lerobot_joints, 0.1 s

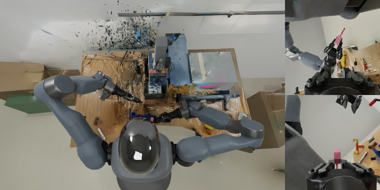R joints 10 14 -82 111 85 -6 -67, 198 -70 233, -29 96 -2, 65 18 -74, 16. L joints -74 -66 142 -106 40 -29 -67, 313 7 297, -34 -88 -35, 22 29 -93, 28. Camera -16 -15 1283, 36 1 -93, -1 -100 -1
{"right_j1.pos": 9.5, "right_j2.pos": 14.2, "right_j3.pos": -82.2, "right_j4.pos": 111.3, "right_j5.pos": 85.3, "right_j6.pos": -5.8, "right_j7.pos": -66.7, "right_grip.pos": 15, "left_j1.pos": -74.0, "left_j2.pos": -66.2, "left_j3.pos": 142.0, "left_j4.pos": -106.4, "left_j5.pos": 39.6, "left_j6.pos": -28.6, "left_j7.pos": -67.3, "left_grip.pos": 27}

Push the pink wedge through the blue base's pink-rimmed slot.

{"right_j1.pos": 6.8, "right_j2.pos": 15.0, "right_j3.pos": -80.6, "right_j4.pos": 110.7, "right_j5.pos": 90.3, "right_j6.pos": -7.6, "right_j7.pos": -66.4, "right_grip.pos": 0, "left_j1.pos": -74.0, "left_j2.pos": -66.2, "left_j3.pos": 142.0, "left_j4.pos": -106.4, "left_j5.pos": 39.6, "left_j6.pos": -28.6, "left_j7.pos": -67.3, "left_grip.pos": 29}
